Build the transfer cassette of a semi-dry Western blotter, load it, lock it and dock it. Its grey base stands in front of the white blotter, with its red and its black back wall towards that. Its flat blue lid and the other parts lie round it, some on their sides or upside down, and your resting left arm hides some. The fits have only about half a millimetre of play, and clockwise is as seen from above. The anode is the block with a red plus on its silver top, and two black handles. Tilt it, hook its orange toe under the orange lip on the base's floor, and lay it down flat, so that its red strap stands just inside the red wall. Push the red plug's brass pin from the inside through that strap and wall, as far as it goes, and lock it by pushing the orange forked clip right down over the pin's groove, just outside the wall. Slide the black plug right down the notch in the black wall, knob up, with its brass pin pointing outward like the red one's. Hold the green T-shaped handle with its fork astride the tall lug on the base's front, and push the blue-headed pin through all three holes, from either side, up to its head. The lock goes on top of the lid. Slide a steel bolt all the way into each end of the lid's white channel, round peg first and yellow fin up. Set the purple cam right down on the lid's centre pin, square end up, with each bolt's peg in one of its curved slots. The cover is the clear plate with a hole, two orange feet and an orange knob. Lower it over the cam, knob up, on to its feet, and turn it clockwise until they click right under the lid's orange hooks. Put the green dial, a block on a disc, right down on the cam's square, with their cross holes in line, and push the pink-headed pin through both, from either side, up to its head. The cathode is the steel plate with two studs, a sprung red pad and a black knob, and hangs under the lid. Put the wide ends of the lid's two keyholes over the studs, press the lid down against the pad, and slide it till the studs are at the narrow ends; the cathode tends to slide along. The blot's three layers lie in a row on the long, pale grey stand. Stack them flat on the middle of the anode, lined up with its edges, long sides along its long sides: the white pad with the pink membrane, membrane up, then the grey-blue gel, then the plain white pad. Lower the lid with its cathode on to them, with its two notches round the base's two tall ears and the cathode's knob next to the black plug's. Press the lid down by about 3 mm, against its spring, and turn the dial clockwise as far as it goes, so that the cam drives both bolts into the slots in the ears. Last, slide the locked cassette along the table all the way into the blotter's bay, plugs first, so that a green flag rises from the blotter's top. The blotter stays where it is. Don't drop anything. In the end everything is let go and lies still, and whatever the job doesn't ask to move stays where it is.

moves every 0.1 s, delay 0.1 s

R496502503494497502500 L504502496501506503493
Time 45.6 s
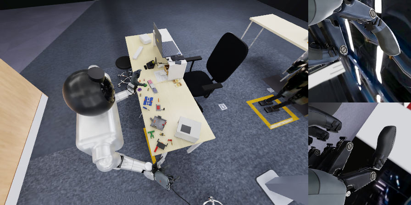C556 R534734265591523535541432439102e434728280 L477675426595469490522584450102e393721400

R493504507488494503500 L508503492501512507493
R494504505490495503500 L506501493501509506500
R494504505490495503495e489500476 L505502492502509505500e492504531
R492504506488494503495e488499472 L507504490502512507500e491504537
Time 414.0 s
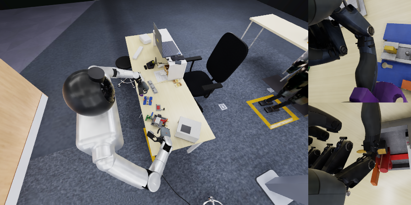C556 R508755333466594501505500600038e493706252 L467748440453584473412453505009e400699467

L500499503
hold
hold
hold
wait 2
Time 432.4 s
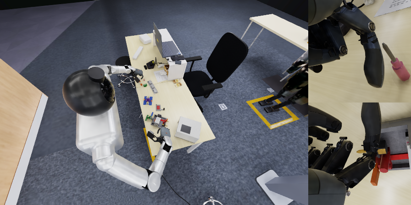C556 R508755333466594501505500600038e493706252 L457761507498600499405498468031e386695471

L501505500500502498500
L501505499
L501505499
L501504498
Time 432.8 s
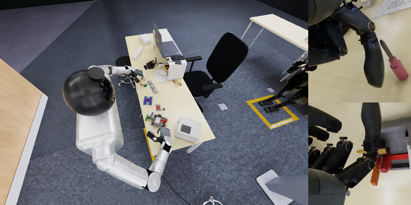C556 R508755333466594501505500600038e493706252 L457763507500600500405500470031e388696470

L501504498
L501504498
L501504498
L500504499
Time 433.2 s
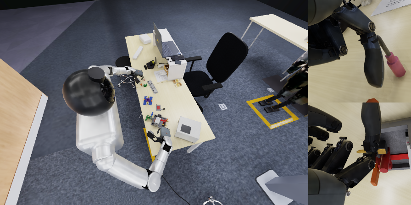C556 R508755333466594501505500600038e493706252 L457765507500600500405500470031e389697469

L500504498
L501503498
L501504498
L501504499
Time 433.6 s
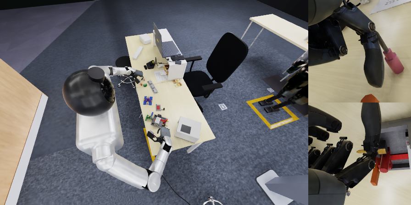C556 R508755333466594501505500600038e493706252 L457766507500600500405500470031e390697469

L501504498
L501503498
L500503498
L500501499
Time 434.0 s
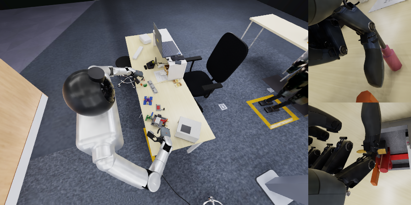C556 R508755333466594501505500600038e493706252 L457767507500600500405500470031e391698469

L501501498
hold
hold
hold
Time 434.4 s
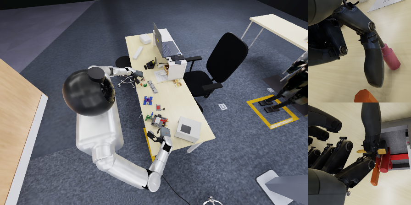C556 R508755333466594501505500600038e493706252 L457767507500600499405500470031e391698469

hold
L500500500500500500466
L500500500500500500466
L500500500500500500493
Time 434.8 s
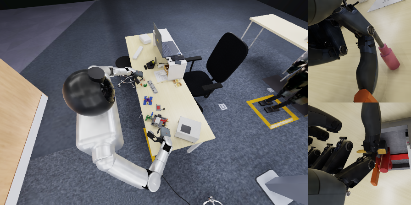C556 R508755333466594501505500600038e493706252 L457767507500600499405500470011e391698469

L500500500500500500495
L500500500500500500495
L500500500500500500495
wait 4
L500486498500499500495
L501473496500498500495
L502470486501490500495
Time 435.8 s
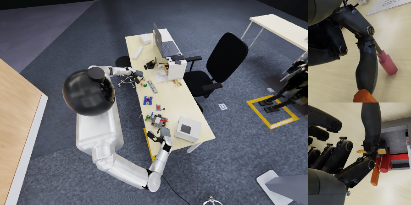C556 R508755333466594501505500600038e493706252 L458764506500600499405500469010e388697469

L505473473501483501495
L502486473500488501495
L501496482499492500495
L501500486499492500495
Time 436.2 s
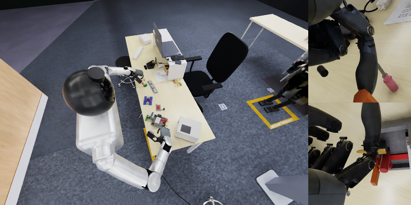C556 R508755333466594501505500600038e493706252 L460755497500600500412500452010e379696468

L503498486499492500495
L503499486499493500495
L503499486500493500495
L503500485500492500495
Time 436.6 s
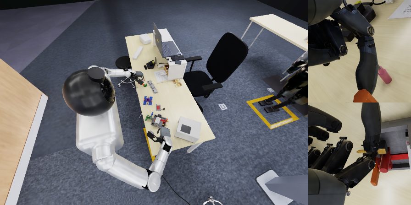C556 R508755333466594501505500600038e493706252 L461754492500600500418500442010e378700465

L504501485499492499495
L503501485499492500495
L503501486499493500495
L503501486499493500495e503517479
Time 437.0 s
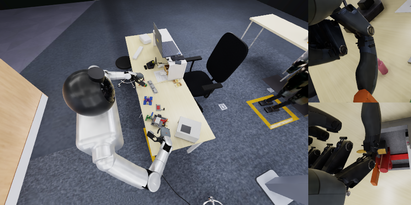C556 R508755333466594501505500600038e493706252 L463755487500600500425500434010e378704461

L503501486500492500495e504520475
L504502484499492499495
L503502485499492499495
L503501487500492500495
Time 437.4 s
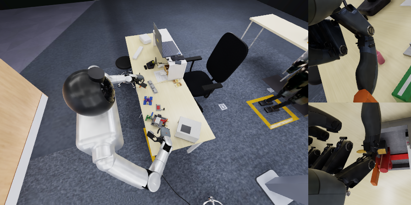C556 R508755333466594501505500600038e493706252 L465755480500600500434500425010e380711451

L503504487500493500495e509517470
L504506488499494499495e510517467
L504507488498494499495
L503506491499494500495
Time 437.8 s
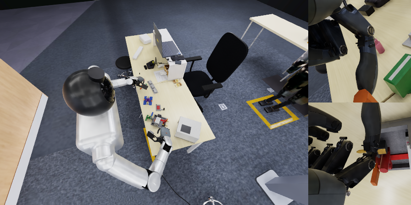C556 R508755333466594501505500600038e493706252 L466757475500600500441500419010e383717441

L502506493500495500495
L502506492499495500495
L501505494499495500495e509507477
L501505494499496500495
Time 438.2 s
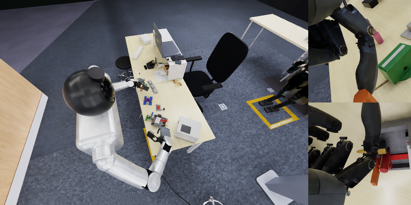C556 R508755333466594501505500600038e493706252 L467760472500600500447500415010e387720433

L501504496
L500503498500498500495
L500504499e508504480
L500506498e510504477
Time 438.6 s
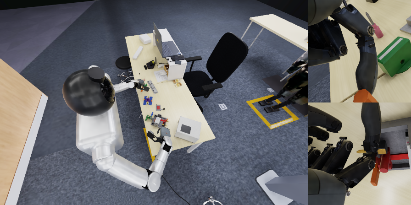C556 R508755333466594501505500600038e493706252 L467761471500600500449500414010e389721428

L500506496499497500495
L500504498
L500503500
L500503500e509501485
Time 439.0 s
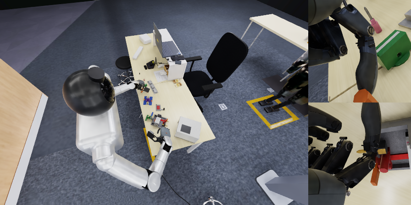C556 R508755333466594501505500600038e493706252 L468763470500600500451500413010e392722422

L500503499500499500495e511501481
L500504497498498499495
L500504499
L499503500
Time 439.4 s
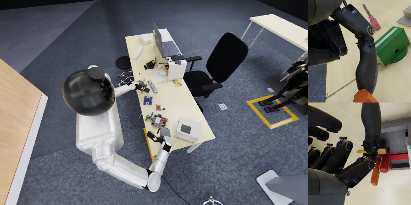C556 R508755333466594501505500600038e493706252 L468765469501600500452500413010e394722417

L499503500500498500495e506500491
L499503500e506500491
L501503498
L500503500
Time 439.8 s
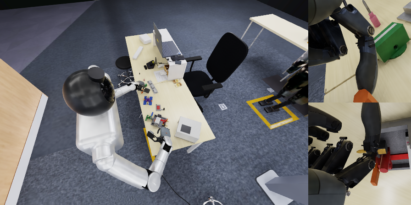C556 R508755333466594501505500600038e493706252 L468766468501600500453500412010e396722415

L500503500
L500502500
hold
hold
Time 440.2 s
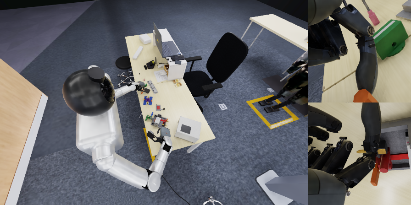C556 R508755333466594501505500600038e493706252 L468767468501600500453500412010e396722415

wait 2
L499502500
L499503500
L499504500
L499504500
L500503500
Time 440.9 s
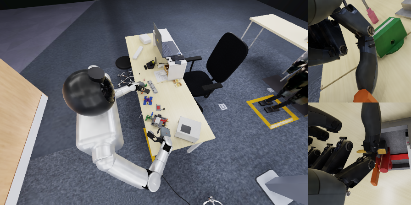C556 R508755333466594501505500600038e493706252 L468767468501600500453500412010e396722415

L500500500
L500500500
hold
hold
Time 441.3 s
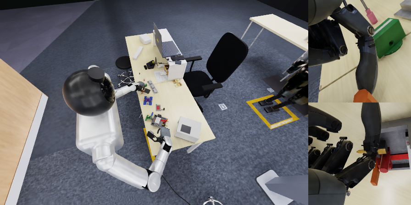C556 R508755333466594501505500600038e493706252 L468767468501600500453500412010e396722415

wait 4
L500500500500500499530
L500500500500500499530
L499500500500500500516
L499500500500500500505
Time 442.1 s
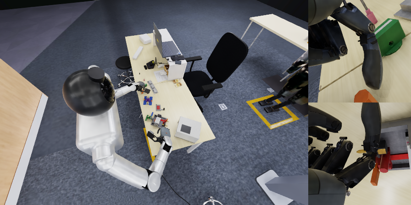C556 R508755333466594501505500600038e493706252 L469767468501600500453500412026e396722415

L500500500500500500505
L500500500500500500505
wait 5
L500500500501508500500
L500500500501516500500
L498500502501519501500
L498500502501519501500
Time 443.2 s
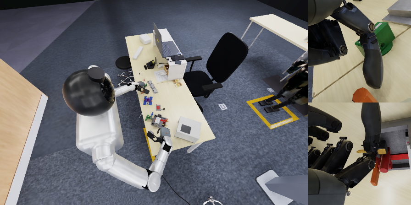C556 R508755333466594501505500600038e493706252 L469768468502600500440501420027e393722420

L498500502501519501500
L498501501500519501500
L498501501500519501500
L498501502501518501500
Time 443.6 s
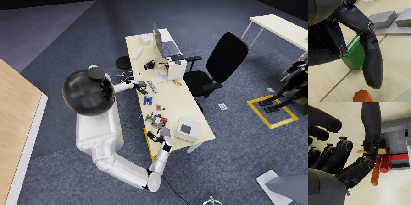C556 R508755333466594501505500600038e493706252 L469767468502600500420501440027e388721430

L498501502501518501500
L499501501501519501500
L500500502501519501500
L500500503501519500500
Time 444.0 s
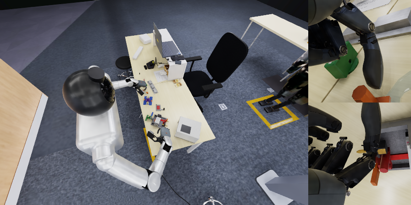C556 R508755333466594501505500600038e493706252 L468768467501600500408501462028e385718439

L500500503501519500500
L500500503501518501500
L501499503501518500500
L501499503501519500500
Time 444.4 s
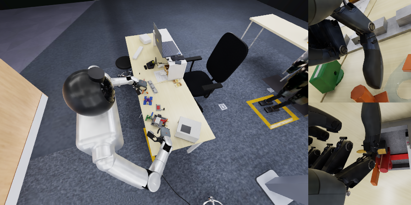C556 R508755333466594501505500600038e493706252 L468768467501600499400501493028e386713449

L500499503501519500500
L501499503501519500500
L501500503501518501500e513483525
L502499503501518500500e515481524
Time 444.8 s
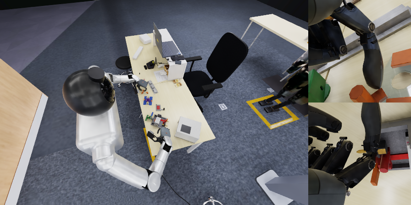C556 R508755333466594501505500600038e493706252 L468768467501600499402501521028e390708457

L500499505502519500500
L501499503501519500500
L502499502501511500500
L500498506502503501500
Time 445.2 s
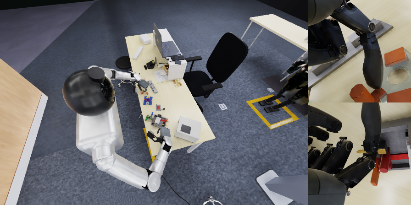C556 R508755333466594501505500600038e493706252 L468768467501600499411501546028e395702465

L501499501
hold
hold
L502500500
L503500499500502500500
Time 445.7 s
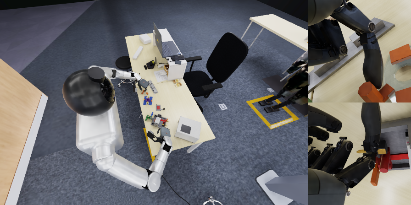C556 R508755333466594501505500600038e493706252 L468768468500600500412500547028e397700466

L503499498500504500500e508492506
L503499499500504500500
L503499501
L502499500501501500500
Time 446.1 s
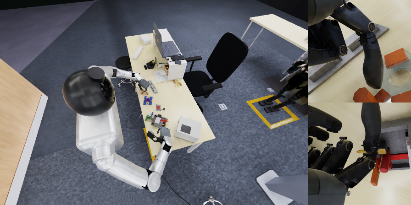C556 R508755333466594501505500600038e493706252 L469768467500600500414500551028e399698468

hold
Le503495504
Le503495504
L501499502
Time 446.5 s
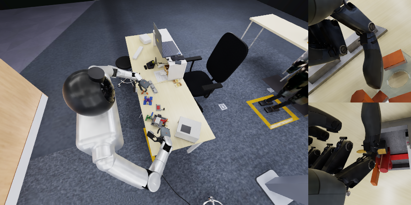C556 R508755333466594501505500600038e493706252 L469767467500600500414500551028e400697469

hold
hold
hold
hold
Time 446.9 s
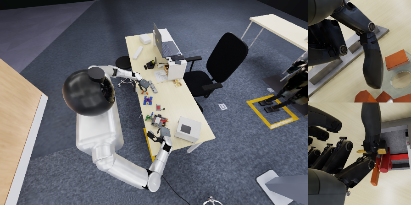C556 R508755333466594501505500600038e493706252 L469767467500600501414500552028e400697469

hold
hold
hold
hold
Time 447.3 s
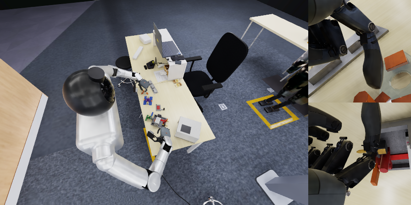C556 R508755333466594501505500600038e493706252 L469767467500600500414500551028e400697469

hold
L499500500500500500469
L500500500500500500469
L500500500499500500493
L500500499499501500495
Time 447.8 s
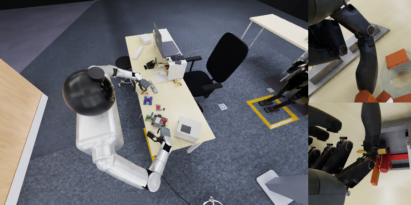C556 R508755333466594501505500600038e493706252 L469767467500600501414500551010e400697469

L500500499500501500495
L500500499500500500495
hold
hold
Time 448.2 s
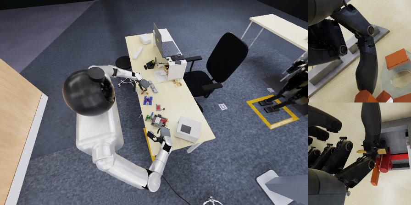C556 R508755333466594501505500600038e493706252 L469767467501600500414500552010e400697469

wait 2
L500490500
L500479499
L503474491501493499495
L505475480501487500495
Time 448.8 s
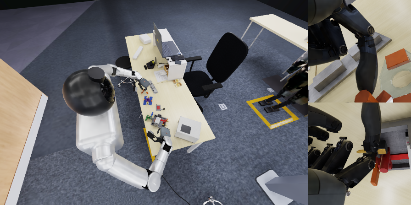C556 R508755333466594501505500600038e493706252 L470762466500600500413500549010e398695471

L502485479500490500495e489491507
L502493485500493500495e495494504
L502496489501494501495
L503495487500493500495
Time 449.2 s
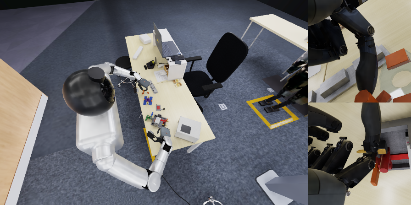C556 R508755333466594501505500600038e493706252 L471756458499600500407499536010e393692473

L502497489500495499495
L502498488500495499495
L503498487500493500495
L504497485499493500495
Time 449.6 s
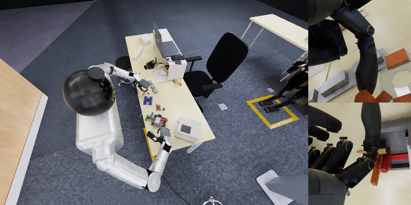C556 R508755333466594501505500600038e493706252 L472755454500600501404499527010e391693472

L504497485499493500495
L503498488500495500495
L502500490500496500495
L502500490500495500495
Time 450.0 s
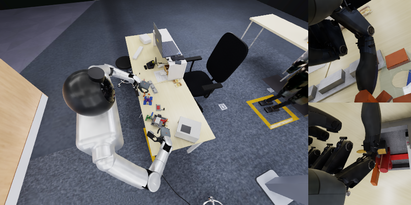C556 R508755333466594501505500600038e493706252 L474754449499600501402499518010e391696470

L502501489499495500495
L503501490499496499495
L503501492500496499495
L502500493500496500495
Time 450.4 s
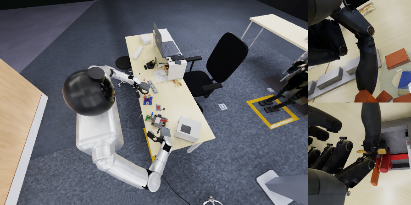C556 R508755333466594501505500600038e493706252 L475755446499600500401499512010e391698468

L501500493500497500495
L502500493500497500495
L502500496
L501501497
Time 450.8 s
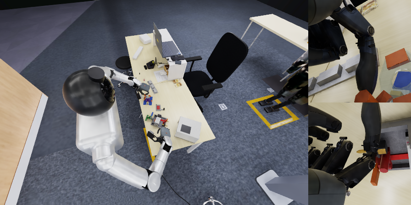C556 R508755333466594501505500600038e493706252 L475755443499600501400499507010e391700467

L501503498
L501504498500499499495
L501504498
L500503498500498500495
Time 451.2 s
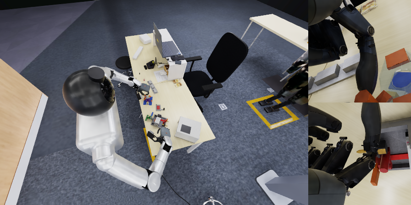C556 R508755333466594501505500600038e493706252 L476756442500600500400500506010e391701466

L501503498
L501503497
L501503498
L501503499500499500495
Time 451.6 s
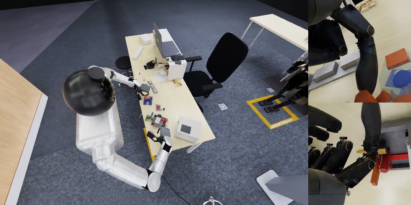C556 R508755333466594501505500600038e493706252 L476757441499600500400499505010e391702465

L500503499
L500503498
L501503498500498500495
L501503498
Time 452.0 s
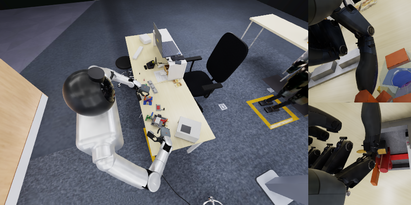C556 R508755333466594501505500600038e493706252 L476758441499600500400499504010e392702464

L500503498
hold
hold
hold
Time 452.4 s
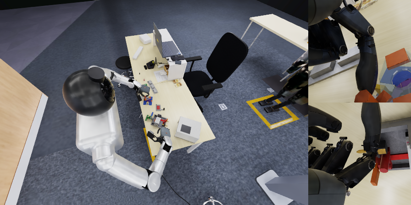C556 R508755333466594501505500600038e493706252 L476759440499600500400499502010e392703463

hold
L501502500
L501503500
L501503500501500500495
L501502499
L502502499
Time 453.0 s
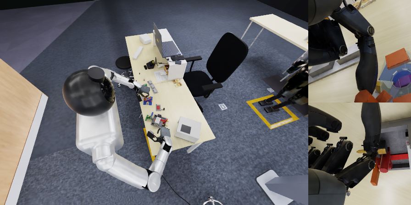C556 R508755333466594501505500600038e493706252 L476761440499600501400499502010e392704463

hold
hold
L501498500
hold
